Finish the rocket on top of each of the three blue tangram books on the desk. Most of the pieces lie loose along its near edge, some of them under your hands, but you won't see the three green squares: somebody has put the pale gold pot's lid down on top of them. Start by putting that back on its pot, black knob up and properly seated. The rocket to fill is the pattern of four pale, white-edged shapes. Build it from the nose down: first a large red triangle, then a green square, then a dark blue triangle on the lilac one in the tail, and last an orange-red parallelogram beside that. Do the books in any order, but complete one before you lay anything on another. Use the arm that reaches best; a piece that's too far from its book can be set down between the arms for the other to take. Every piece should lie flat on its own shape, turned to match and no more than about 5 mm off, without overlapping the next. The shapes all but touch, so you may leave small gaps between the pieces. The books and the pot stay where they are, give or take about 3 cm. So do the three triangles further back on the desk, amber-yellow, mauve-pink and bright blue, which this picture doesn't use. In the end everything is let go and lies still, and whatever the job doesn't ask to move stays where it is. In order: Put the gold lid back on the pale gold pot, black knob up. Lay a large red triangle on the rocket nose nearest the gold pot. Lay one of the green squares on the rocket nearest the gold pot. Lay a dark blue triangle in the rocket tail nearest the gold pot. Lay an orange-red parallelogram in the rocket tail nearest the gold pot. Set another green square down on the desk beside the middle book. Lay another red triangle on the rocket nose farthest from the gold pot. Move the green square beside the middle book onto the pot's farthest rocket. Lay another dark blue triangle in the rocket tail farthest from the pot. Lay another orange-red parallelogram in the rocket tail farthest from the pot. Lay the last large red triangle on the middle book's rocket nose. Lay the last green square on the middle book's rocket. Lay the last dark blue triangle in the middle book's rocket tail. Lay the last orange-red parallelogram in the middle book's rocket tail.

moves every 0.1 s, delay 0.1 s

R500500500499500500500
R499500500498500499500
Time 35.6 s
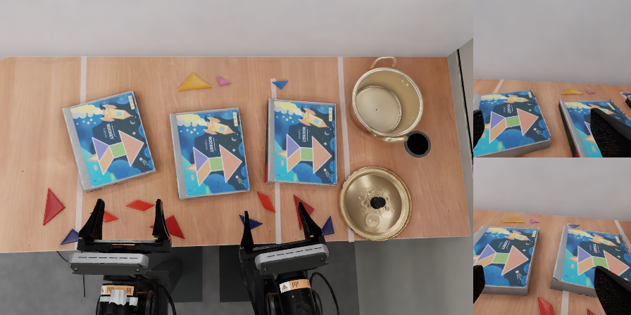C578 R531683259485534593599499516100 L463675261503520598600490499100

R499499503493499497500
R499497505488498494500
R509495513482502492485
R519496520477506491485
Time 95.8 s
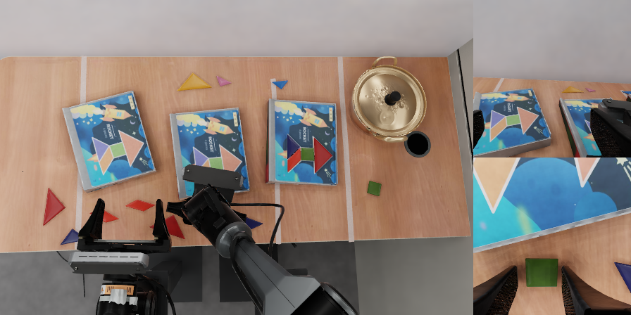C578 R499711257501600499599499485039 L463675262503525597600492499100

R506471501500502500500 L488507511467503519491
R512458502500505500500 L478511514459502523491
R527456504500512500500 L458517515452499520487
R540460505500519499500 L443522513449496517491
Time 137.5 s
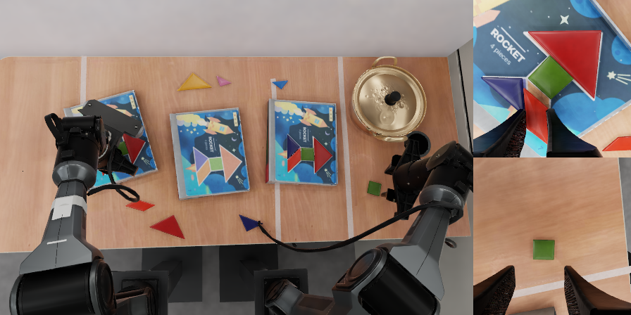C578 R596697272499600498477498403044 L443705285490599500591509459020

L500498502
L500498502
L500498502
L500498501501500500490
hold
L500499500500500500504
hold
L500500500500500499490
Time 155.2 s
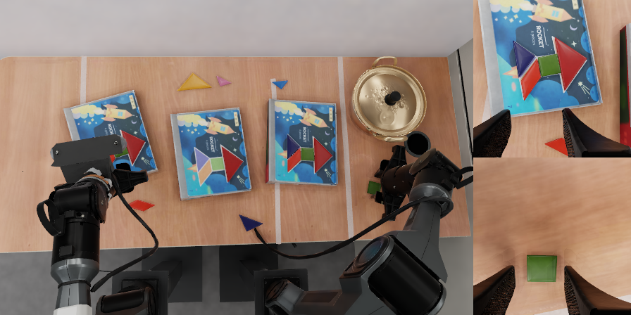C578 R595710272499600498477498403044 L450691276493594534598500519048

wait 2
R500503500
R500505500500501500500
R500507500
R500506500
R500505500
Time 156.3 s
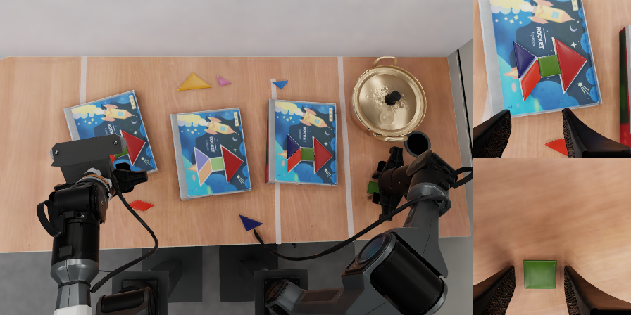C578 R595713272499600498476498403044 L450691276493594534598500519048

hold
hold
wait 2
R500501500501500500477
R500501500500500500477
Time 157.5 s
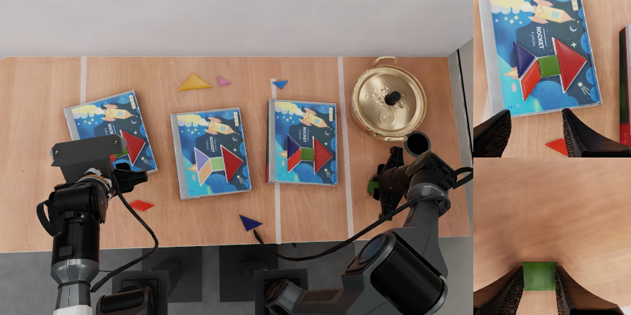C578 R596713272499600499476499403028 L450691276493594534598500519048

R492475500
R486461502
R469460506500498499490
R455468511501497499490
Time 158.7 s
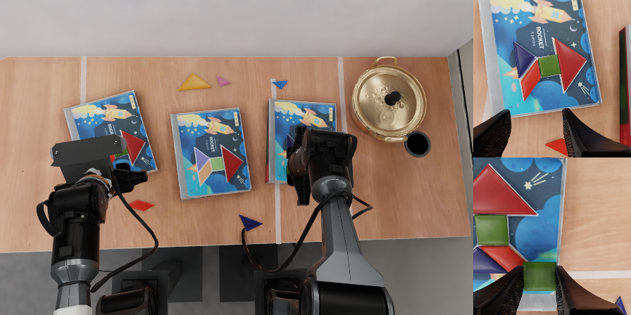C578 R538702280500600496503496400028 L450691276493594534598500519048

R414494513501490500490
R418495512500492500490
R434495509500495500490
R448495507
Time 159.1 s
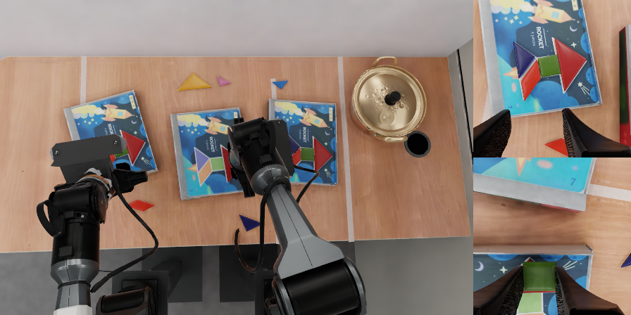C578 R511702284501600497515497401028 L450691276493594534598500519048

R468499504
R481502503
R491504501
R494503502
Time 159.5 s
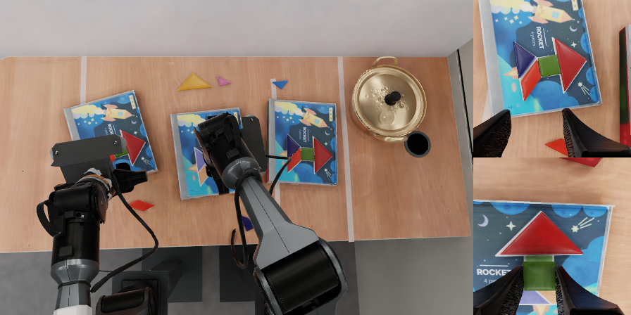C578 R504704284502600496516495401028 L450691276493594534598500519048

R494500503
R495499503
R496498502
R496498502
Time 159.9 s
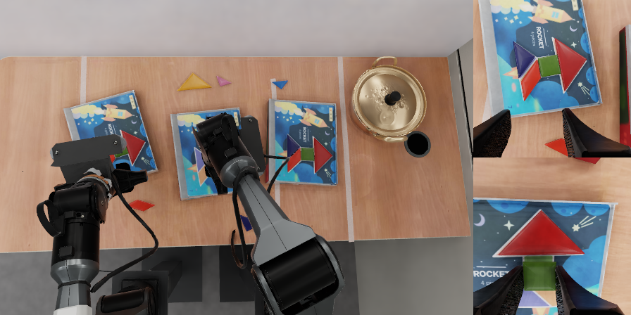C578 R504705284502600495515495401028 L450691276493594534598500519048

R496497502
R496497502
R496497502
R497497502
R498498502
R499498502
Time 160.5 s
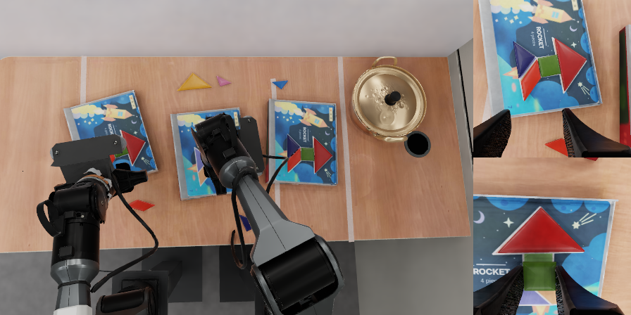C578 R503705284502600496515495401028 L450691276493594534598500519048

R499498502
R499498501
hold
hold
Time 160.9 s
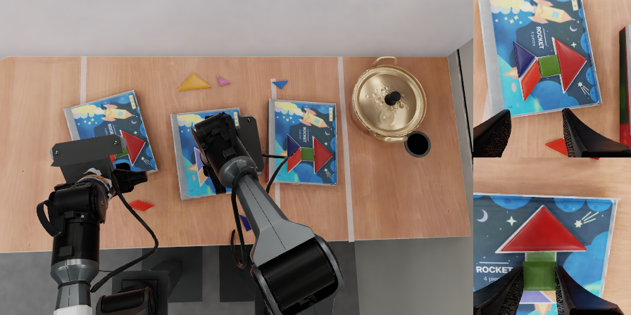C578 R503705284501600496515496401028 L450691276493594534598500519048

hold
R502501500500499501490
R504503501
R505505501
R507508500
R507508498
R505508498
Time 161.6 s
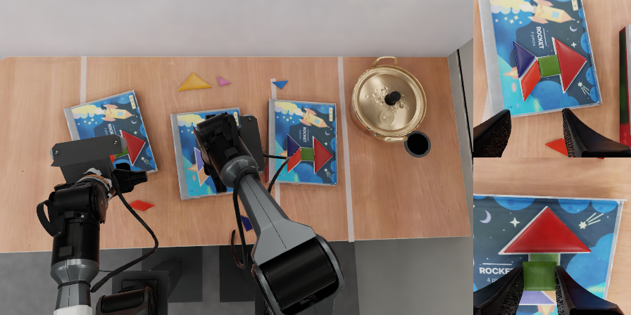C578 R503705285500600497515497401028 L450691276493594534598500519048

R504506498
R504505498
R504505497
R504505497
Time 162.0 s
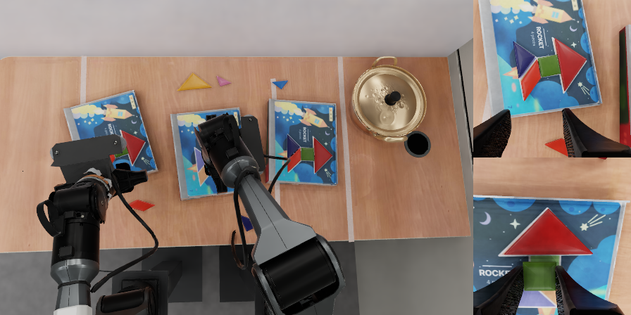C578 R503706285500600498515498401028 L450691276493594534598500519048

R504505497
R504505497
R503503498
R501502499
hold
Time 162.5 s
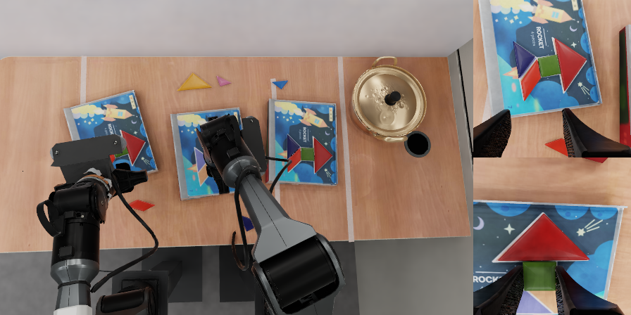C578 R504707285501600496516496401028 L450691276493594534598500519048

hold
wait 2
R500500500500499500514
R500500500500500500510
R500500500500500500506
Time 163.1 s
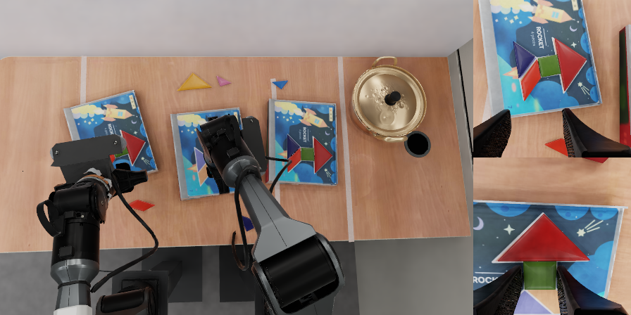C578 R504707285501600496516496401039 L450691276493594534598500519048

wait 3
R500496500
R500492500
R500488501501500500500
R500484501503500501500
R505467498504498501500 L500500500
R509454495505496501500 L501500500
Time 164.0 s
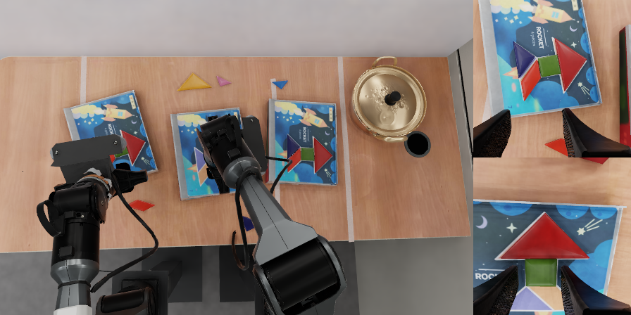C578 R504704285499600499516499401038 L450691276493594534598500519048

R524451486505491498500 L506500498499504502500
R535455480505487496500 L511500497498508503500
R553471469505484492500 L524500491495518506500
R565485461503481489500 L535500485492527509500
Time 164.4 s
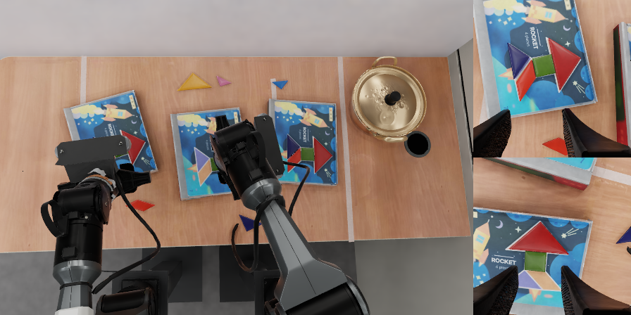C578 R513690280500600505527505404038 L453691276494594534599502511048

R574494455502483487500 L549501478488540513500
R578496453501484486500 L557502474486548516500
R579497452500490486500 L562501473486555516500
R579497452500494486500 L563499474487559516500
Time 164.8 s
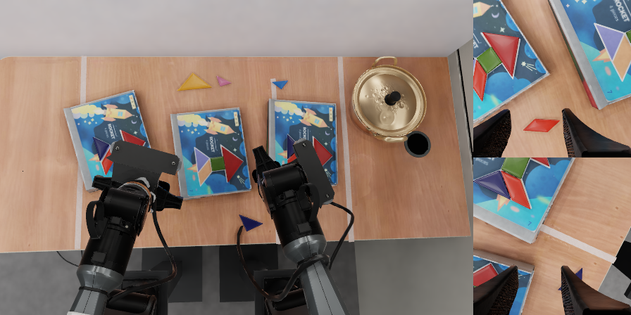C578 R538689265512599509542503409038 L472691268496597525591513461048

R579497452501500487505 L565500474487561514500
R578496451502504488505 L565500474487562513500
R577497452503506489500 L566501474488561511500
R576497454504506490500 L567502474487560508500
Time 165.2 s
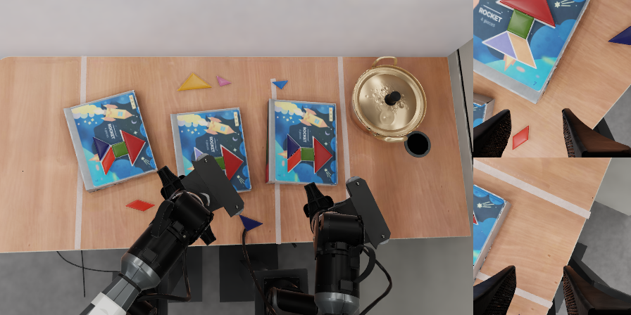C578 R563688248523597508536499407043 L494691261497599514542514410048

R571496460504502491500 L564511474488555506500
R564496464503499491500 L561520474488551504500
R550496474503496493500 L548533478491540503500
R539496481502495494500 L539541483493530501500
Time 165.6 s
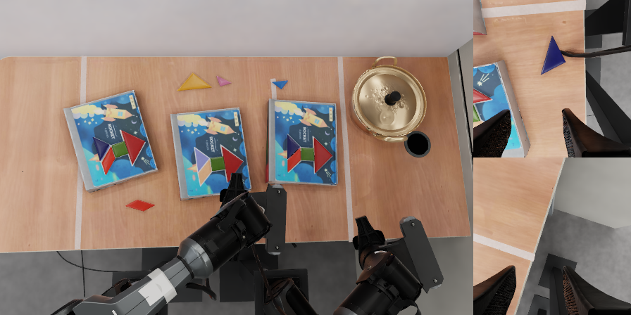C578 R582688236530595510532500405043 L512695254498600504490504401048

R525499490501495495500 L526541490496519500500
R517500496501497496500 L515539493497511500500
R510502500501498497500 L506528495498505501500
R506504501 L502519496498502501500
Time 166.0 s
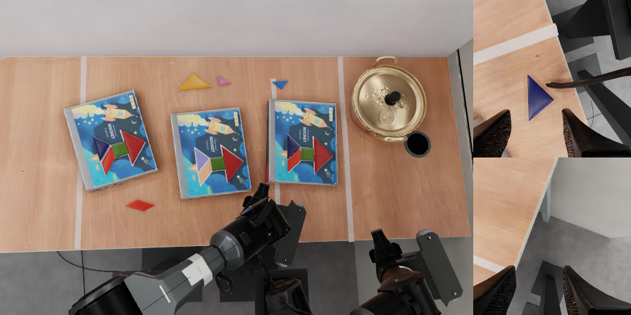C578 R590689232532594512536500407043 L520708251499600500469500405048

R503503501 L501510497
R503501501 L500506497
R503499501 L499504497
R503499501 L499504497
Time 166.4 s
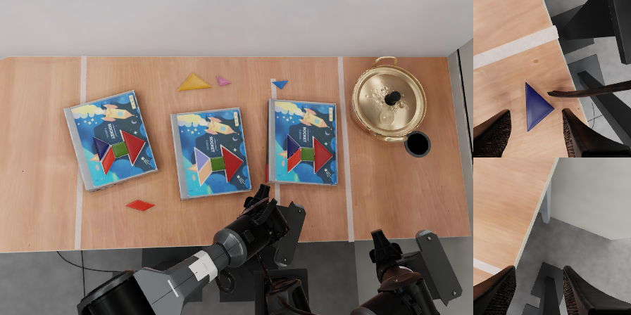C578 R590691232532594512536500407043 L521710251499600500468499405048

R503499501 L499504497
R503499501 L499503497
R502499501 L499502498
L499501498
hold
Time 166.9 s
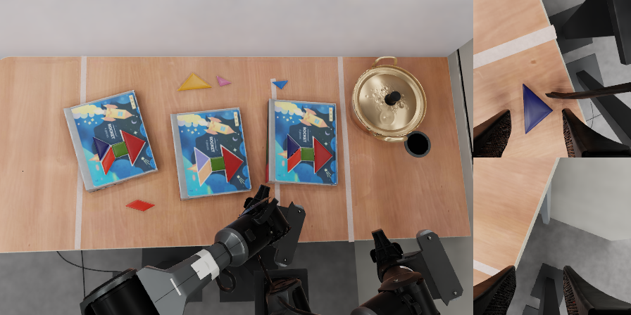C578 R591691232533594513536500407043 L521710251498600499468498405048

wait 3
L500502501500501500500
L500505501
L500506501
L500506502501501500500
L501505503
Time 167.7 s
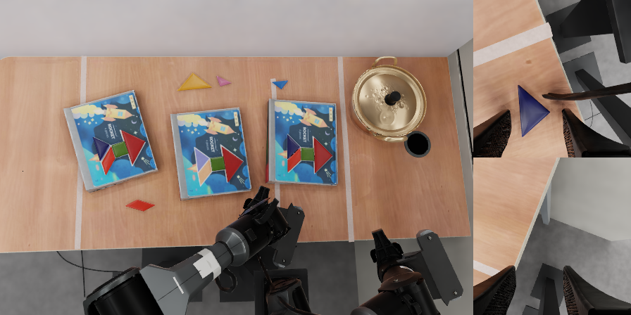C578 R591691232533594513536500407043 L520712250497600498467497406048

L501504502
L501503502
L500503502
L500502502
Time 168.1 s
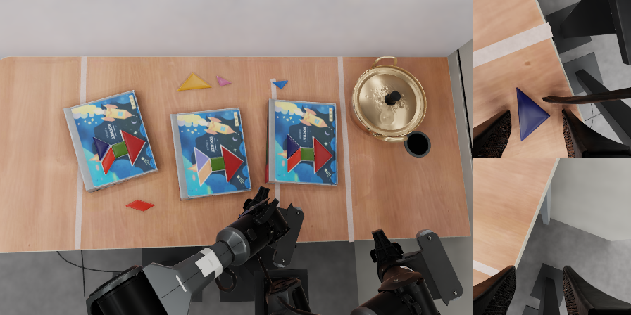C578 R591691232533594513536500407043 L520713250497600498467497406048

L500502503
L500502503
L500502503
L500502502
L500502502
L500502503
L500502503
L500502502501501500473
L500502502501501500473
L499502501500501500486
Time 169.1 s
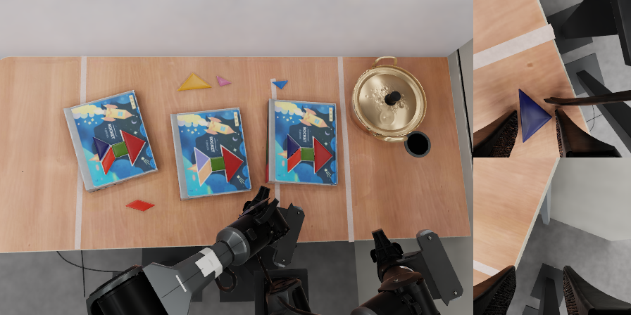C578 R591691232533594513536500407043 L521713251499600499467499406028

L498502501500500501494
L498502500500500501494
L498502500500500501494
L498496500500500501504
L498491500
L496476503500495500500
L495461506500491500500
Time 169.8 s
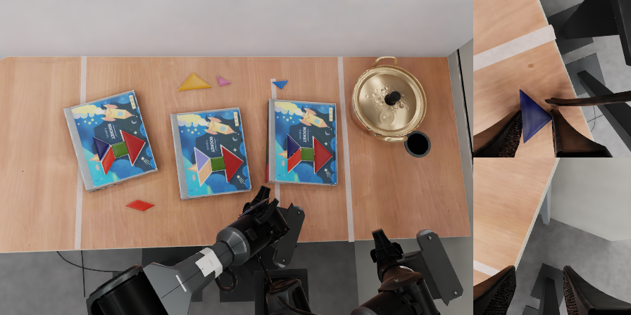C578 R591691232533594513536500407043 L520712250497600498467498406028

L492459514501479498500
L489466521501468497500
L483479528501455497500
L480486532500447496500
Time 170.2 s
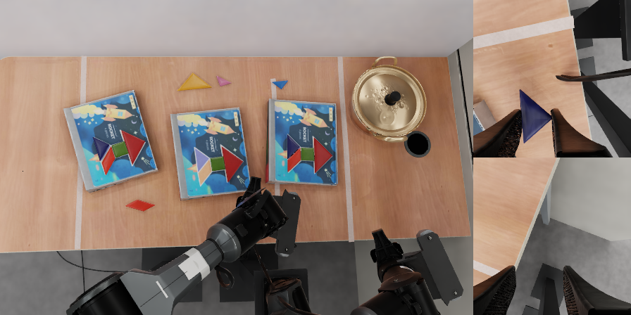C578 R591690232533594513536500407043 L516704256497600498494498400028

L479489535500441495500
L479489536500439495500
L479489537500439495500
L479490538499439495500
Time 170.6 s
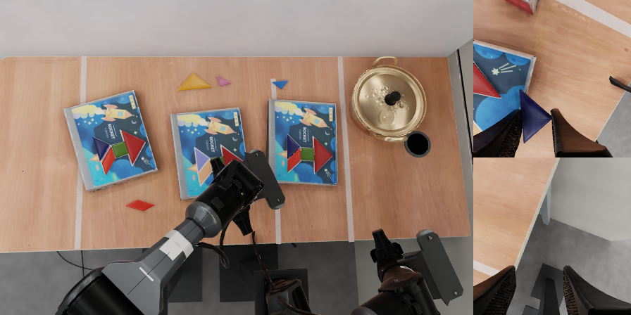C578 R591690232533594513536500407043 L507703267500600497556498417028

L479492538498439495500
L478493538498440495500
L479493535497443496500
L480493534497447496500
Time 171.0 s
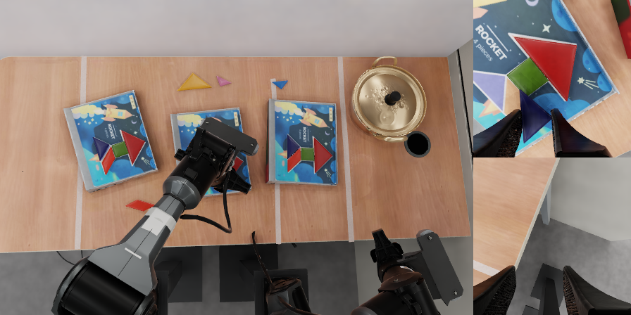C578 R591690232533594513536500407043 L500703277504600497592495462028

L485493528498457497500
L489493522498466497500
L494498514499478498500
L498502509500486498500
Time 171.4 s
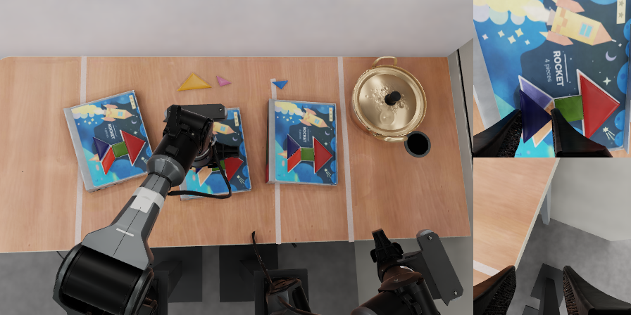C578 R591690232533594513536500407043 L494703286507600497599493510028

L501503506501493498500
L502503505501496498500
L502501504501497498500
L502498504501498498500
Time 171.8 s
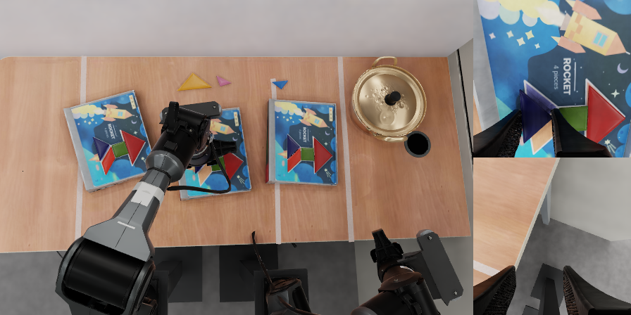C578 R591690232533594513536500407043 L494706286507600495599494514028

L502496504502498498500
L502495504502498499500
L502495504502498499500
L502495504502498499500
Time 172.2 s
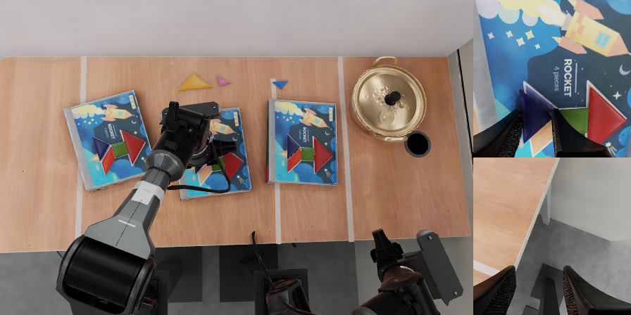C578 R591690232533594513536500407043 L494706286507600495599493515028

L501495504
L501495504
L501495503
L501496503
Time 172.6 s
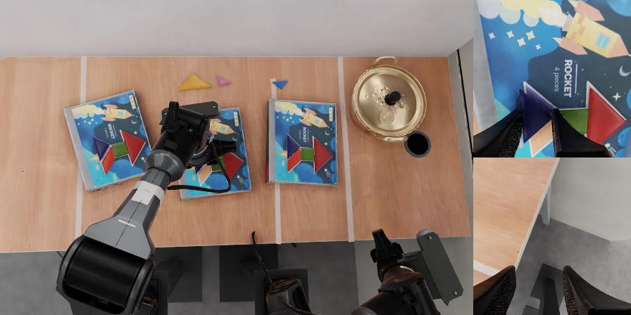C578 R591690232533594513536500407043 L494706286508600496599493516028

L501497502
L501498501
hold
hold
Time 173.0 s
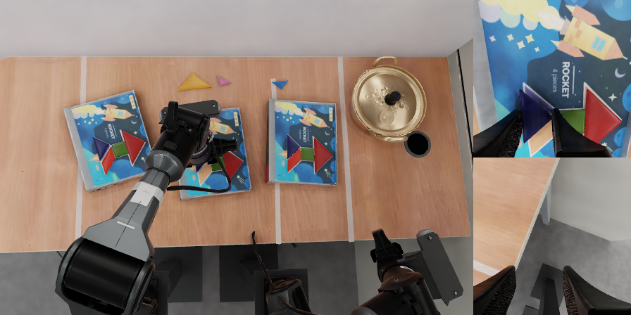C578 R591690232533594513536500407043 L494705286508600497598493516028

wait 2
L500501501
L500502502
L501503502500499500500
L501505502
L500506501
L500506500
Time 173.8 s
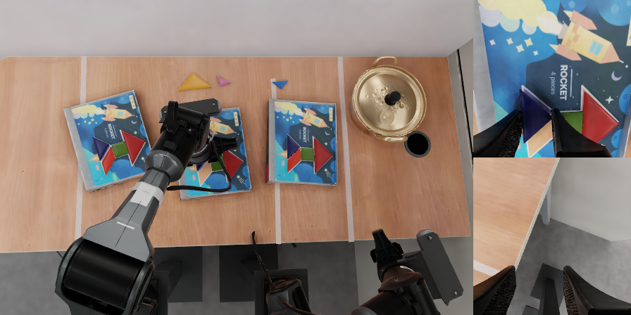C578 R591690232533594513536500407043 L495705287509600498598492517028

L500506499
L499506498
L499506498
L499506498
L499505498
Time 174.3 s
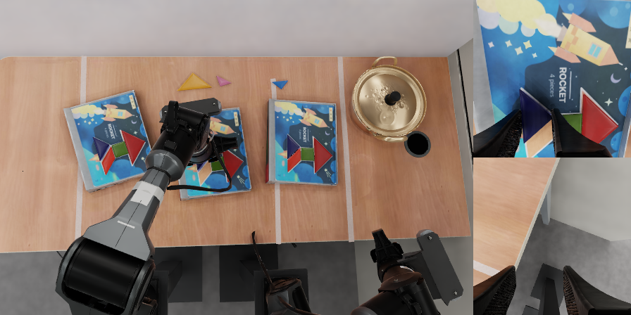C578 R591690232533594513536500407043 L495706288509600498598492517028

L499503498
L499502498
L499501499
L500501499
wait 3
L500500499500500500514
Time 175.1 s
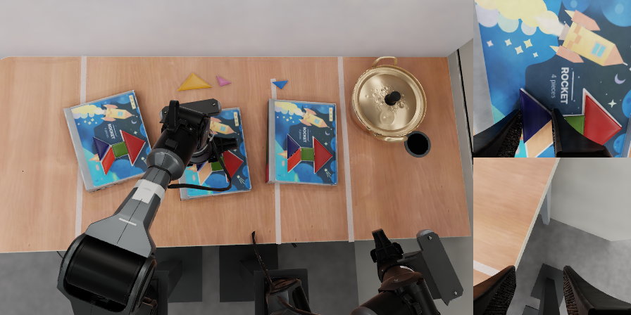C578 R591690232533594513536500407043 L494706287508600497598492517028

L500500499500500500511
L500500500500500500506
hold
hold
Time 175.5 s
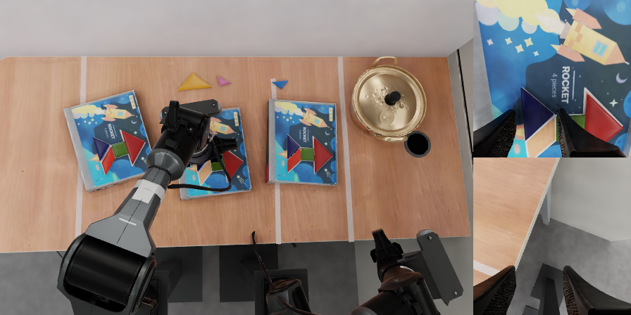C578 R591690232533594513536500407043 L494707287508600497598492517039

hold
L500496500
L500492500
L500487500
L500484501
L493483495500494500500
L486486490499489501500
L472490479498478502500
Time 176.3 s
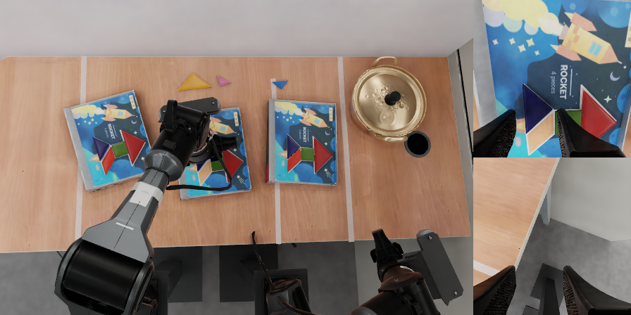C578 R591690232533594513536500407043 L493703287509600498597492522039

L462495469497469503500
L454497463497462504500
L451497463498458505500
L450498464498455506500
